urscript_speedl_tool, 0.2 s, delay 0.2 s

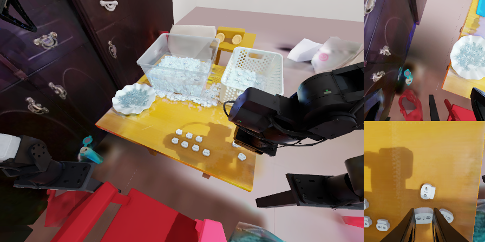R 174 372 188, -9 95 31, 90 21 -38, 22. L -429 113 384, 2 89 45, 100 1 -6, 98. Camera 425, -2 81 59, 100 2 0

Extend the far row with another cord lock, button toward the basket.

speedl(in_tool([0.009, -0.060, 0.008, -0.03, -0.16, -1.62]), a=5) # right
rq_move(211) # right
speedl(in_tool([0.000, 0.000, 0.000, 0.00, 0.00, 0.00]), a=5) # left
rq_move(0) # left
